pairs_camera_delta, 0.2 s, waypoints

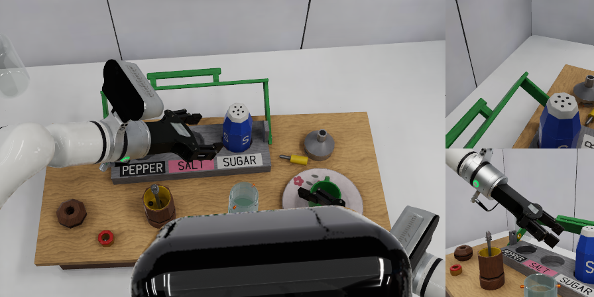R 112 96 849, -76 -35 55, 61 -69 40, 60. L -32 -24 898, 67 -8 74, 55 73 -42, 60. Camera 971, 0 -50 -87

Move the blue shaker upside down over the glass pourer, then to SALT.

R: position x=+20 y=-4 z=-9 rotation rx=+0.0 ry=+0.7 rz=-0.3 grip=+1 | L: position x=+0 y=+0 z=+1 rotation rx=-0.2 ry=+0.1 rz=+0.0 grip=+1
